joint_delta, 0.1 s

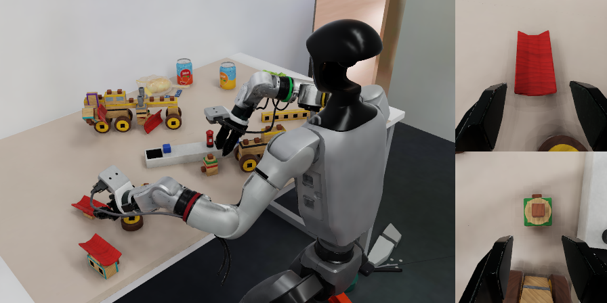R joints -83 -18 50 19 41 75 33, 320 65 72, 14 48 -86, 94 -33 -3, 46. L joints -14 48 28 10 -34 47 -11, 330 410 46, 82 26 -51, 31 -95 1, 58. Camera -525 738 754, 65 -54 -54, -64 -77 -1

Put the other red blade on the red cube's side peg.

R492506506502494497496501 L498503502507501494498501
